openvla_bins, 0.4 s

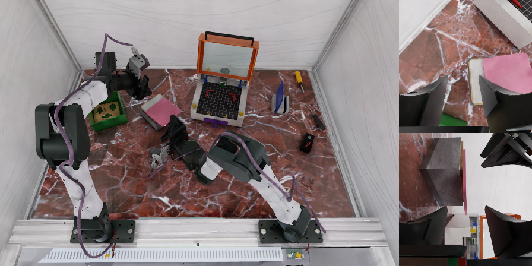R -105 -36 933, -62 -68 40, 1 -51 -86, 68. L -212 -182 944, 63 -23 75, 64 70 -32, 53. Camera 857, 1 -51 -86

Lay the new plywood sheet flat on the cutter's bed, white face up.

119 119 134 129 127 128 169 128 128 128 128 128 128 150
